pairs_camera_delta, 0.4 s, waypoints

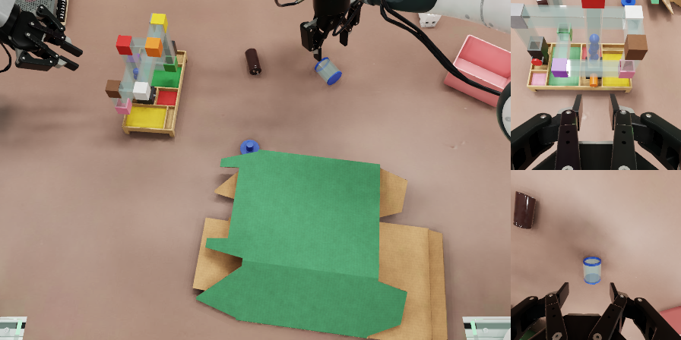R 168 -269 923, 14 55 82, 83 -52 21, 71. L -361 -221 817, 67 34 66, -7 91 -40, 32. Camera 834, 1 -40 -92

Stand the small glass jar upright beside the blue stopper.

R: position x=-1 y=-5 z=+16 rotation rx=-0.4 ry=-1.0 rz=+0.5 grip=+1 | L: position x=+21 y=+12 z=+42 rotation rx=-0.1 ry=+9.0 rz=-2.3 grip=-1
